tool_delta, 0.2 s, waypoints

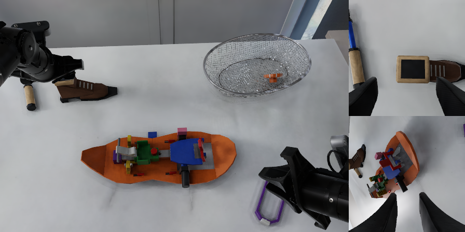R 173 490 192, -54 67 51, 49 74 -45, 25. L -291 524 473, -9 87 48, 99 2 15, 69. Camera 643, 0 83 56, 100 0 0

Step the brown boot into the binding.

R500500500500500500501 L504503500499502501501
